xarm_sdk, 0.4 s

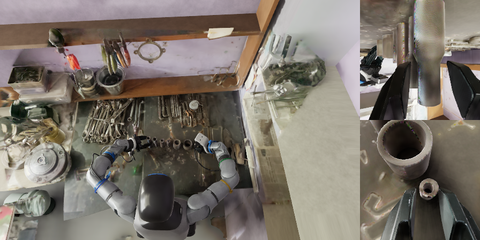R 356 -167 15, 36 60 -72, 86 -52 -1, 23. L 363 94 67, 40 -74 -54, 88 48 -1, 38. Camera -105 -47 1119, 49 -2 -87, -1 -100 2
right.set_servo_cartesian([356.1, -166.5, 15.4, -179.5, -44.1, 58.5])
right.set_gripper_position(238)
left.set_servo_cartesian([363.2, 94.5, 66.6, -179.4, 57.0, 119.3])
left.set_gripper_position(393)

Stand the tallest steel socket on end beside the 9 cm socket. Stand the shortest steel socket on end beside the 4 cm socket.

right.set_servo_cartesian([351.6, -174.1, 28.2, -179.3, -44.0, 58.3])
right.set_gripper_position(232)
left.set_servo_cartesian([357.9, 106.4, 84.3, -179.6, 57.2, 119.2])
left.set_gripper_position(387)
